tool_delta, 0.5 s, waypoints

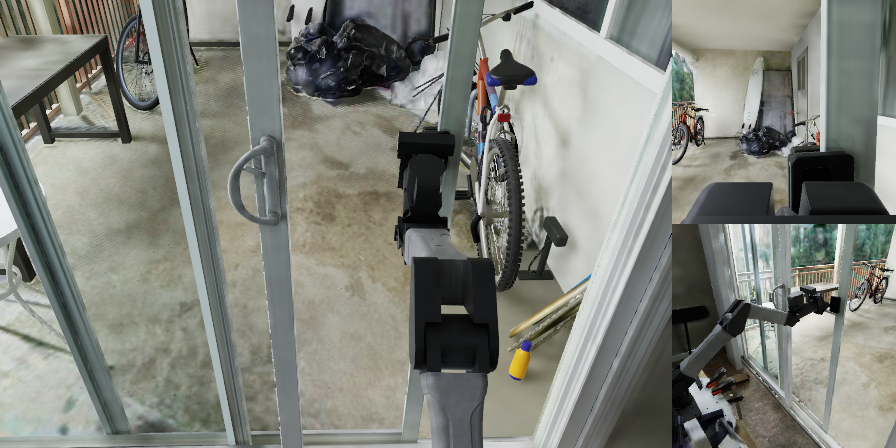R 159 463 898, 11 -25 96, 99 1 -11, 0. Camera 723, 0 57 82, 100 0 0

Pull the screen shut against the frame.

R498662512469501490500
